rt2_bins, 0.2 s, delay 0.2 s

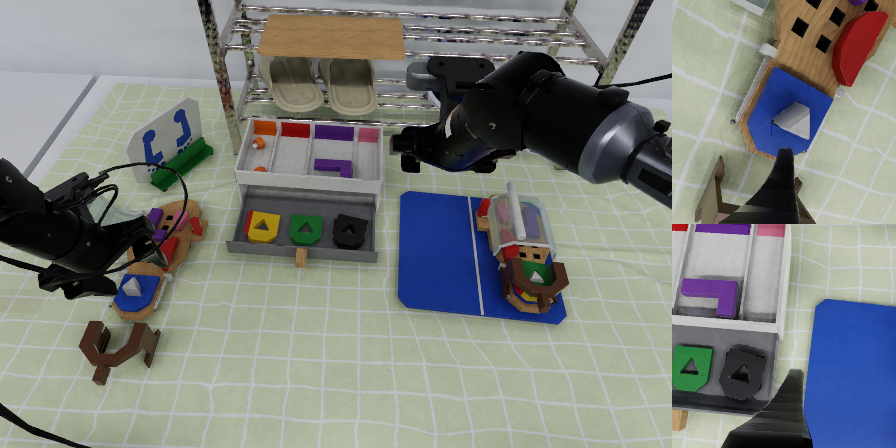R 420 -101 195, 55 8 -83, 8 -100 -4, 62. L 292 293 84, 26 -24 -94, 42 -84 33, 71. Camera -20 18 579, 64 1 -77, 5 -100 2

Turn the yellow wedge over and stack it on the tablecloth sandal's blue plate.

0 130 167 110 128 125 124 94 134 122 140 96 134 158 71
